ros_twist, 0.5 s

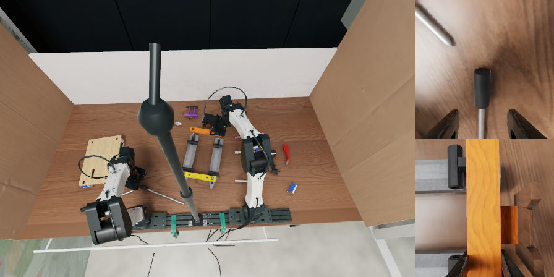R 413 -89 140, 12 49 -87, 97 -23 0, 24. L 173 284 72, 2 2 -100, 92 -38 1, 40. Camera -149 -35 1010, 51 -3 -86, -5 -100 0

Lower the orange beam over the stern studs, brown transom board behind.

right_twist: {linear: {x: 0.000, y: 0.000, z: 0.000}, angular: {x: 0.00, y: 0.00, z: 0.00}}
right_gripper: {position: 0.000}
left_twist: {linear: {x: 0.000, y: -0.002, z: 0.000}, angular: {x: 0.00, y: 0.00, z: 0.00}}
left_gripper: {position: 0.040}
